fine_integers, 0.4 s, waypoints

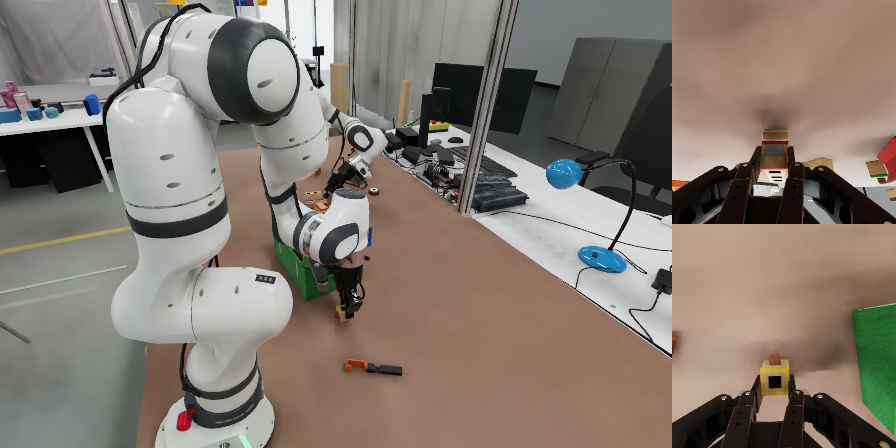R 312 -346 38, 0 0 -100, 2 100 0, 32. L 488 321 38, -69 12 -71, -17 -99 0, 32. Camera 53 -936 716, 30 79 -53, 93 -36 0
31162,-34613,3795,-361,-31398,43,3192,48792,32143,3774,-28377,2460,11674,3186

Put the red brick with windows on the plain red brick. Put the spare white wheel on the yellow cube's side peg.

30938,-34626,4473,-361,-31398,43,40,48607,32218,4642,-28302,2448,11790,0
